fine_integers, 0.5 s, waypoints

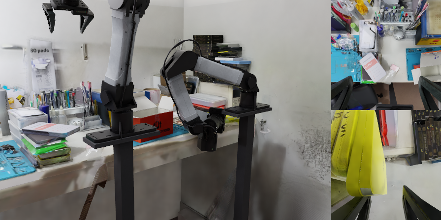R 139 -278 52, 51 -86 -2, -5 -6 100, 47. L 274 326 410, 46 1 -89, 1 -100 0, 98. Camera -758 692 375, 78 -58 -22, -60 -80 0
13937,-27769,5216,15718,3714,4676,4685,27371,32626,41012,-30467,-99,-7474,9820

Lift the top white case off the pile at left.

13122,-25732,6474,15788,3734,4769,4748,27364,32621,41014,-30469,-101,-7475,9820
